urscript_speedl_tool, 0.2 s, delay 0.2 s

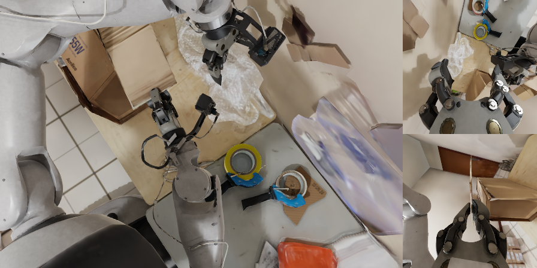R -113 812 286, -41 1 91, 21 97 9, 4. L 65 712 316, 31 93 -21, -57 0 -82, 91. Camera 1208, 0 98 22, 100 0 0

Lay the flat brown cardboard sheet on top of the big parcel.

speedl(in_tool([-0.096, -0.029, 0.105, 0.01, -0.18, -0.01]), a=5) # right
rq_move(255) # right
speedl(in_tool([0.000, 0.000, 0.000, 0.00, 0.00, 0.00]), a=5) # left
rq_move(64) # left
